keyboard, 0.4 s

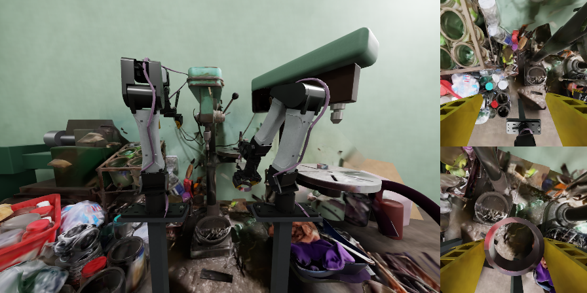R 129 283 653, -15 89 44, 94 -1 35, 79. L -273 -25 691, -2 89 46, 100 1 3, 94. Camera 655, 0 12 99, 100 0 0

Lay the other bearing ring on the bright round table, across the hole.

R> d64 r54 s7 i1 e7 x24
